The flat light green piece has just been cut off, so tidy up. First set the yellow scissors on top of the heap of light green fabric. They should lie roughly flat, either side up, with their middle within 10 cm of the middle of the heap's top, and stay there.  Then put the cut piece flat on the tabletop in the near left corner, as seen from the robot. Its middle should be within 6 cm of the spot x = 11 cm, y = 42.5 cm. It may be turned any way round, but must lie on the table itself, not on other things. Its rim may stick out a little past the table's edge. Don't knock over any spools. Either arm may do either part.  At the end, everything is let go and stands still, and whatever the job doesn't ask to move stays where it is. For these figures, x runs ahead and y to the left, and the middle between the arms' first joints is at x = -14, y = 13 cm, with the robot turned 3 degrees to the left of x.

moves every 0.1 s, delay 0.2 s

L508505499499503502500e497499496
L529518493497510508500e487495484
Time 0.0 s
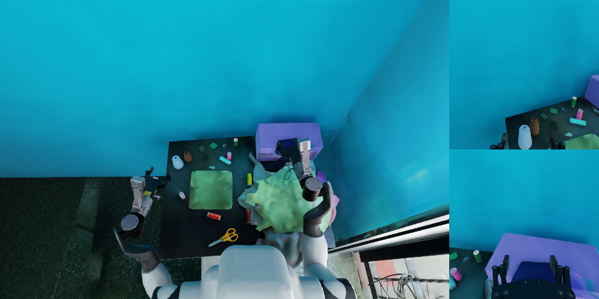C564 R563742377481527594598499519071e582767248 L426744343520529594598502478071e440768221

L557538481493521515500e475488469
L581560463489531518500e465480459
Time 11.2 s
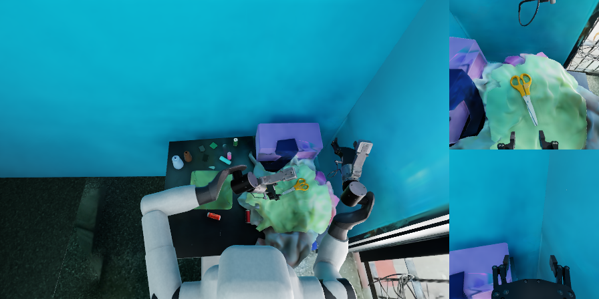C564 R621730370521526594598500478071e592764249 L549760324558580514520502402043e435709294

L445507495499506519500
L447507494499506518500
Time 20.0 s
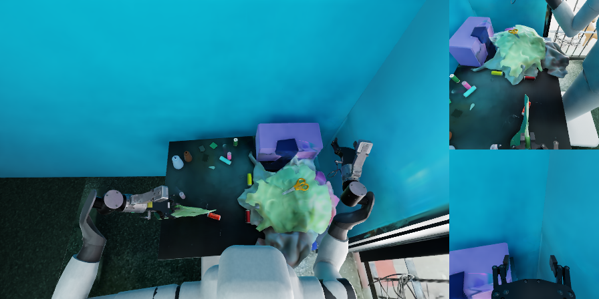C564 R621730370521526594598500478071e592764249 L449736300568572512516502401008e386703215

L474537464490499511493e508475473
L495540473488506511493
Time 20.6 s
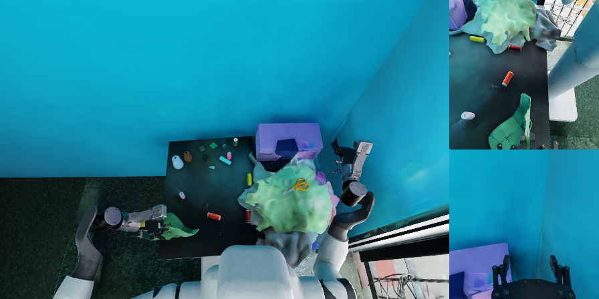C564 R621730370521526594598500478071e592764249 L437756283553585500515490402008e388695205

L513546481492509515493
L515545482493509515493
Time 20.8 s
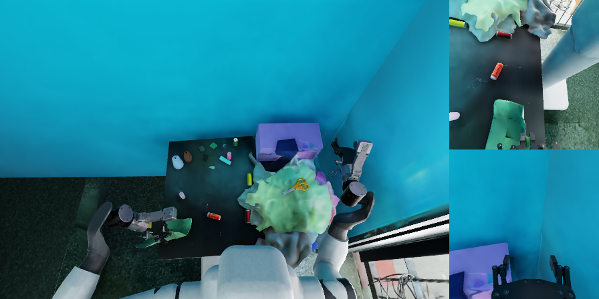C564 R621730370521526594598500478071e592764249 L439765280545589490510484402008e387695211

L515543483492509514493
L515541485496508513493
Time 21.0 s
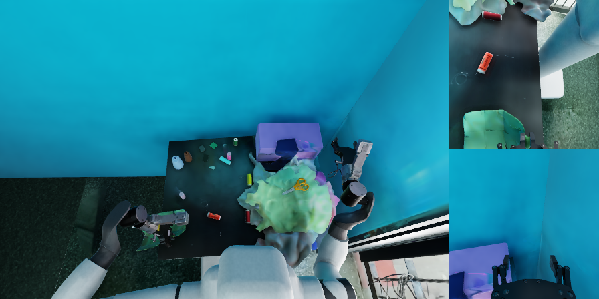C564 R621730370521526594598500478071e592764249 L440774277533593483507480402008e385697218

L515540487500506512493
L514533488501505510493
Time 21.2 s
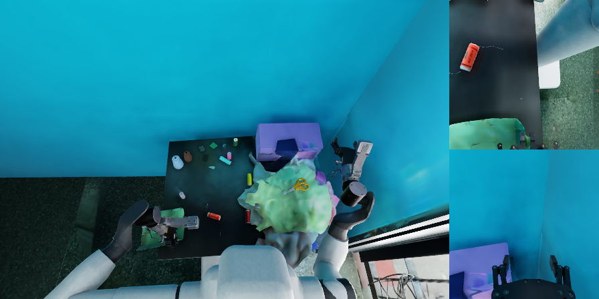C564 R621730370521526594598500478071e592764249 L443783274521595478504477403008e385700226

L512527489501504508493
L508522493501503507493
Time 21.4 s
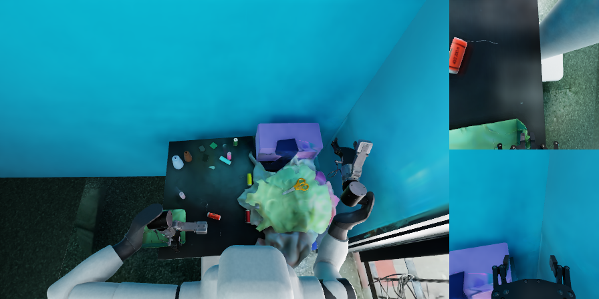C564 R621730370521526594598500478071e592764249 L445791272512597478503478403009e385703232

L504521497501503506492
L505511496500501503493
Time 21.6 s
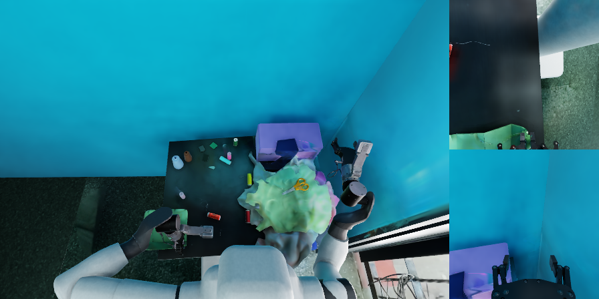C564 R621730370521526594598500478071e592764249 L447795270506598479502479402009e386705236

L503507498
L502504498
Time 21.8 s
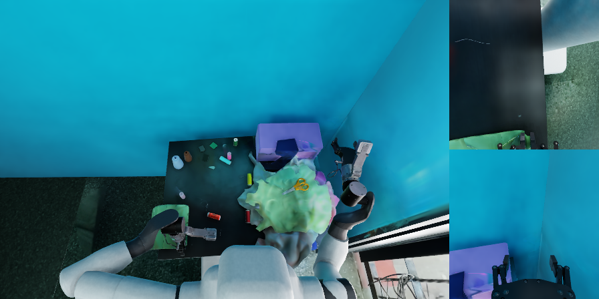C564 R621730370521526594598500478071e592764249 L448798270502598479502479402009e387707240

L501502498
hold
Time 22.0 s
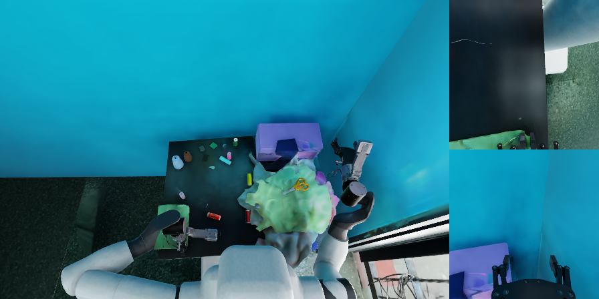C564 R621730370521526594598500478071e592764249 L448800270501598480502480402009e387708240

hold
hold
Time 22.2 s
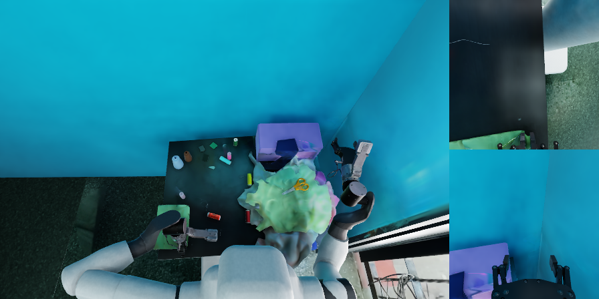C564 R621730370521526594598500478071e592764249 L448800270501598480502480402009e387708240

hold
hold
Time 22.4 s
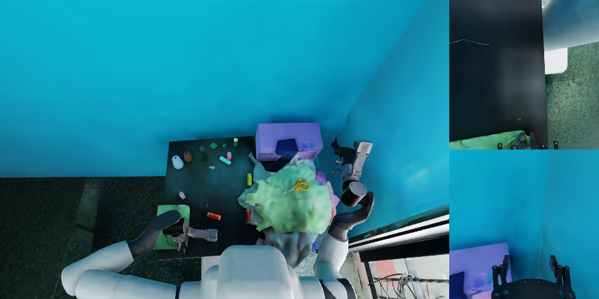C564 R621730370521526594598500478071e592764249 L448800270501598480502480402009e387708240

hold
hold
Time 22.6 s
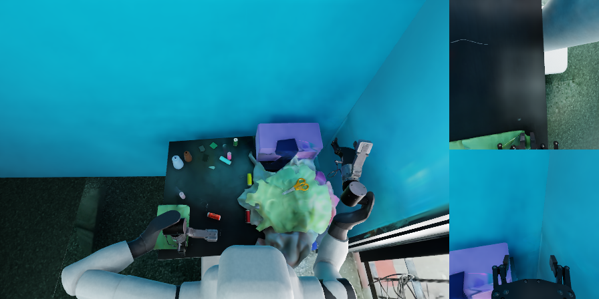C564 R621730370521526594598500478071e592764249 L448800270501598480502480402009e387708240

hold
hold
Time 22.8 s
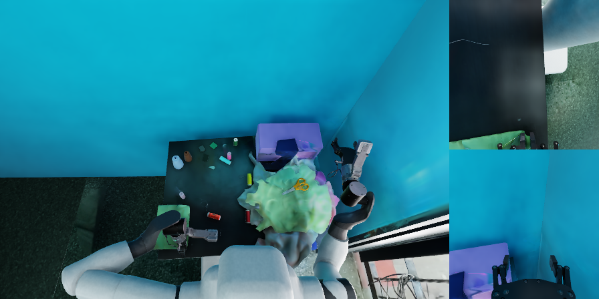C564 R621730370521526594598500478071e592764249 L448800269501598480502480402009e387708241

L504500500500501501493
L507500500
L513500500
L515500500
